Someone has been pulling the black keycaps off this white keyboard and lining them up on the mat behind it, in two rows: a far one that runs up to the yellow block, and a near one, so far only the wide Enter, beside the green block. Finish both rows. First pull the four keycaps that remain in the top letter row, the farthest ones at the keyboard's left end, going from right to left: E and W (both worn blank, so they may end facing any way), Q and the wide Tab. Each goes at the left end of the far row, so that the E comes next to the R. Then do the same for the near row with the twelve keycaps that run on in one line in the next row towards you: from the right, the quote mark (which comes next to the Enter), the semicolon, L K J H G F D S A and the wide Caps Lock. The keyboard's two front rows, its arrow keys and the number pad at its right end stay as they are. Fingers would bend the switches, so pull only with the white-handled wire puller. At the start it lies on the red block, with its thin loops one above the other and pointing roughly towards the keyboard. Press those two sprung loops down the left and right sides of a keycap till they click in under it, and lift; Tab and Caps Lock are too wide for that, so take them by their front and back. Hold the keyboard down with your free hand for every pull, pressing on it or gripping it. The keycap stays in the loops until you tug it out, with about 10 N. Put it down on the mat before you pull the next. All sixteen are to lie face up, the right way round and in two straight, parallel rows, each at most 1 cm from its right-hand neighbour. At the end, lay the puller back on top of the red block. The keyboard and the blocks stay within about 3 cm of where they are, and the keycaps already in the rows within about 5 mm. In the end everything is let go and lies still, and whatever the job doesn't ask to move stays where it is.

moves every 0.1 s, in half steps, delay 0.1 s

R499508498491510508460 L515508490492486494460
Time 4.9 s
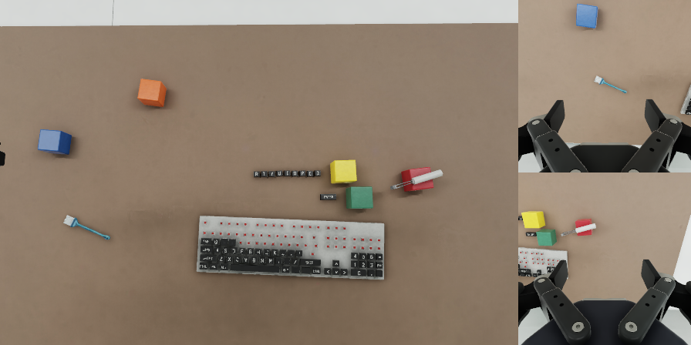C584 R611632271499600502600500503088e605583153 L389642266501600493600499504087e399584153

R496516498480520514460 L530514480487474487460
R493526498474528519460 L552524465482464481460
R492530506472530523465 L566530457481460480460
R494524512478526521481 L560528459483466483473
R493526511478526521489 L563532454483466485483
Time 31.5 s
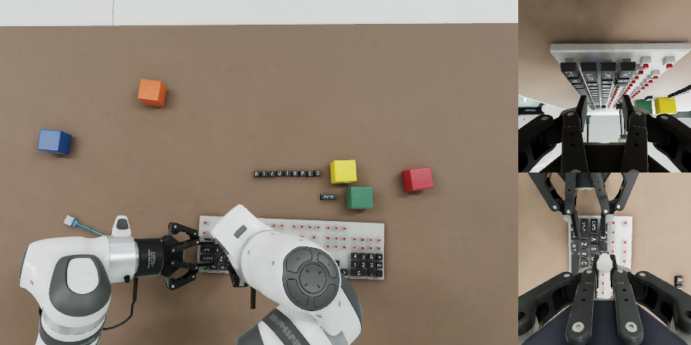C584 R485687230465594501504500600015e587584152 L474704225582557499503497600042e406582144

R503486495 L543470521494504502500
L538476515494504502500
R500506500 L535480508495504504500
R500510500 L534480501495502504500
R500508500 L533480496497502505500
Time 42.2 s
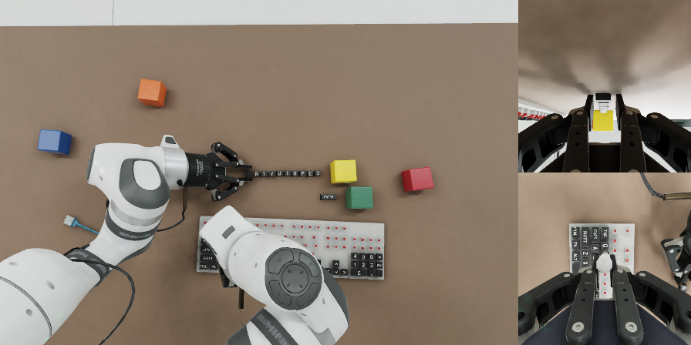C584 R480690230465594501505501600015e585586155 L495715270582558501498500600028e411600183

R503514500 L443434446500504500500
R503514500 L424438420
R503512500 L413446403
R503512500 L412456391
R501510502 L415462386502504499500
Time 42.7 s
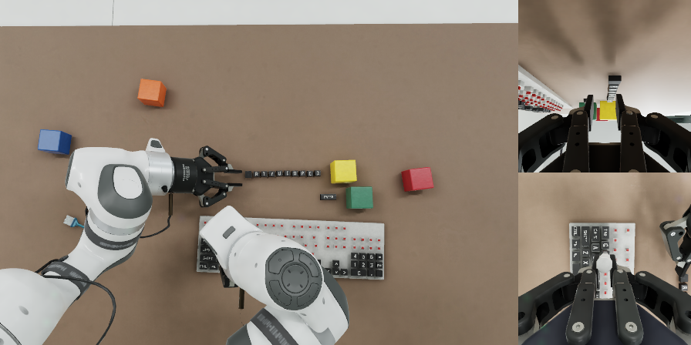C584 R480691229466594500505501600015e584586156 L487708265581558500499501600028e409595177

R498508501 L421466384503506497500
R497504503 L440470410505504496500
R497502503 L444474409505504496500
L445476408506504495500
L442476397506504495500
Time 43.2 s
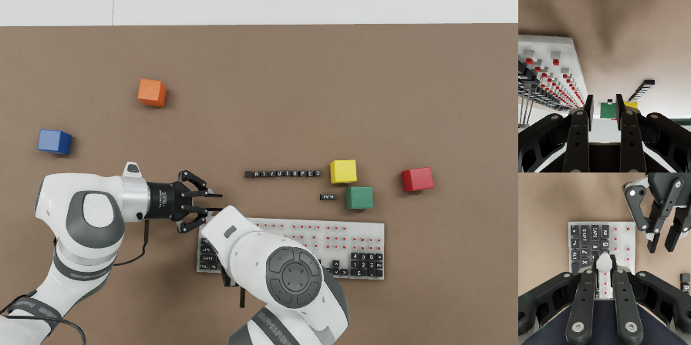C584 R481692230466594501505501600015e584586156 L476706249581559497501503600028e406588164

L452476415506502495500
L454476411506502495500
L456476405508502494500
L455480395508502494500
L462478415508500494500
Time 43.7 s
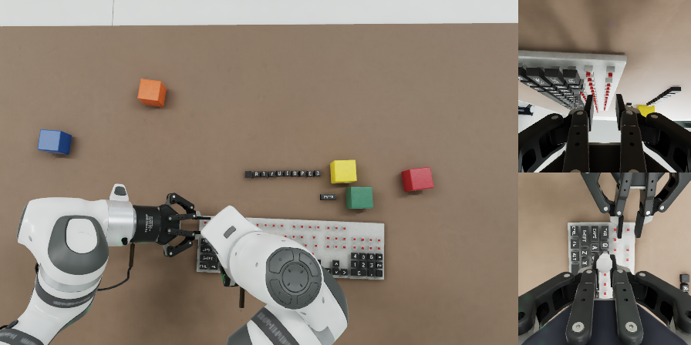C584 R480692230466594501505501600015e584586156 L470707236580560495504504600028e405585154

L473482416509500492500
L484482423508500491500
L491486425508500491500
L493488431508498491500
L496486438508498491500
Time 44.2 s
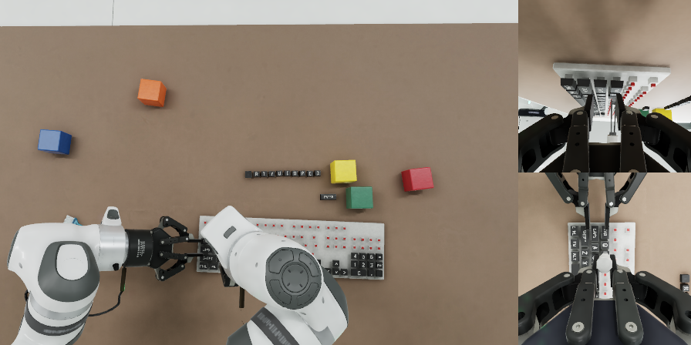C584 R480692230466594501505501600015e584586156 L467708226580560494505504600028e405583147

L499482452509498492500
R500502500 L506482459509500492500
L511484466509500492500
R500504500 L515486467509500492500
R500506500 L516488469509500492500
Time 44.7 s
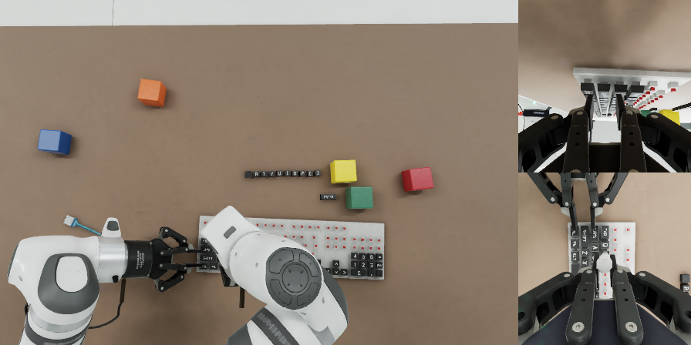C584 R480692230466594501505501600015e584586156 L467709220580559494505504600028e405582144

R500508500 L514490470508500494500
R498508501 L513492471509498495500
R498506501 L508490475509498495500
R498504501 L504490479509498495500
R498504501 L502488483510498497500
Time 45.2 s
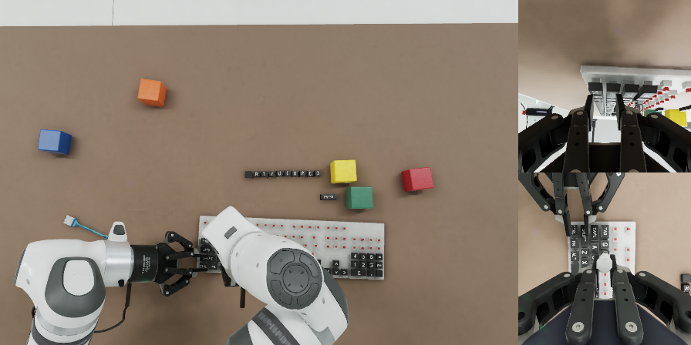C584 R481693230466594501505501600015e584586156 L469709218581559492506505600028e406582144

R498504501 L499488486510496497500
R498504501 L499488486510496497500
R498504501 L499488486509498495500
L499488486507498496500
L497488490506498498500
